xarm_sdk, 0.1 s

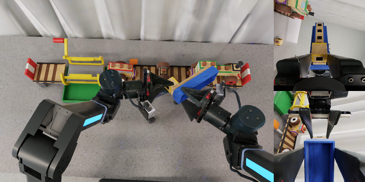R 341 -135 257, 64 75 -16, 24 0 97, 52. L 372 -96 250, 7 -100 -3, 24 -1 97, 31. Camera 150 3 845, 33 1 -94, -1 -100 -1
right.set_servo_cartesian([341.1, -134.7, 257.4, 99.5, -10.5, 138.1])
right.set_gripper_position(526)
left.set_servo_cartesian([371.9, -95.8, 249.9, 91.7, 14.0, 4.5])
left.set_gripper_position(315)

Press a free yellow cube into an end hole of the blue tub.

right.set_servo_cartesian([343.1, -133.8, 259.7, 99.4, -9.9, 138.0])
right.set_gripper_position(114)
left.set_servo_cartesian([349.8, -102.9, 252.4, 92.4, 14.7, -1.3])
left.set_gripper_position(0)
